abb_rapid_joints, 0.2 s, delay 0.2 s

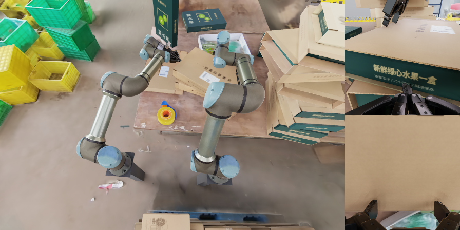R joints 83 -62 79 -133 -102 -335, 780 -347 515, 38 -25 -89, 55 83 0, 88. L joints 73 -25 35 -104 -156 -94, 806 -32 460, -25 -88 -41, -96 27 1, 0. Camera -170 -31 1363, 47 3 -88, 7 -100 0
T_ROB_R: MoveAbsJ [82.9,-61.7,79.0,-132.6,-102.3,-335.4], vmax, fine, tool0;
T_ROB_R: g_MoveTo 87.6;
T_ROB_L: MoveAbsJ [72.9,-25.0,34.9,-103.8,-156.0,-93.5], vmax, fine, tool0;
T_ROB_L: g_MoveTo 0.4;

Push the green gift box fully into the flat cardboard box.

T_ROB_R: MoveAbsJ [83.0,-61.4,79.3,-133.0,-102.3,-335.3], vmax, fine, tool0;
T_ROB_R: g_MoveTo 87.3;
T_ROB_L: MoveAbsJ [72.5,-25.3,35.2,-104.1,-155.9,-93.5], vmax, fine, tool0;
